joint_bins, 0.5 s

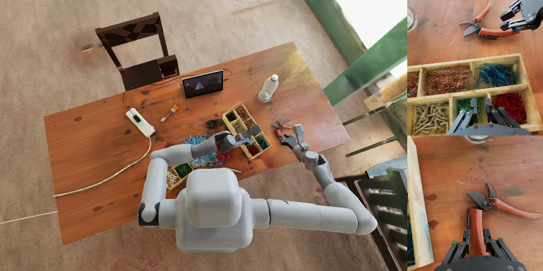R joints 89 97 -128 -102 76 5 7, 408 -434 64, 71 21 -67, 28 -96 0, 22. L joints -53 4 77 -88 -70 49 24, 389 -237 91, 33 -63 -70, -89 -46 0, 12. Camera 17 36 1271, 31 -1 -95, -1 -100 0

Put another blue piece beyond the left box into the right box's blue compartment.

128 128 128 128 128 128 128 80 132 164 119 93 96 142 158 40
